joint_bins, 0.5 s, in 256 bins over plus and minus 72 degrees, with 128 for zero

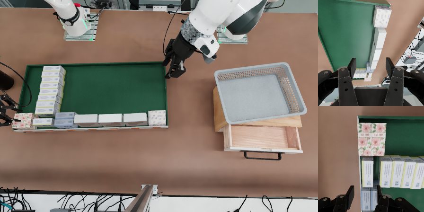R joints 7 28 -23 -86 26 106 64, 666 -595 252, -2 24 -97, -100 -6 1, 44. L joints -26 5 -11 -101 -17 130 -129, 523 65 431, 19 -42 -89, 98 18 12, 58. Camera 880 48 1071, -32 -1 -95, -2 100 0

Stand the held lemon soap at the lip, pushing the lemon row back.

129 128 127 128 128 128 128 128 128 128 128 128 128 128 128 167
